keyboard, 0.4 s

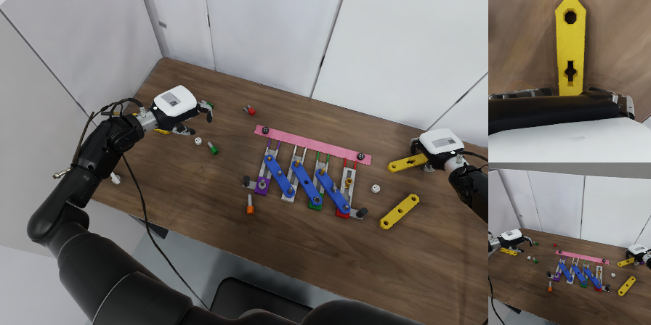R 544 791 402, 0 100 1, -28 -1 96, 46, tips -48 125 171, -44 187 168, -39 122 101, -55 121 97, -76 122 92. L -123 675 449, 36 93 1, 80 -32 52, 44, tips 30 126 178, 28 186 176, 27 120 107, 46 120 106, 67 124 106. Camera 807, 0 90 44, 100 0 0

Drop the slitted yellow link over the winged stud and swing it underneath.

R> f1 x32 thumb 1 6 -2 index 1 -8 -1
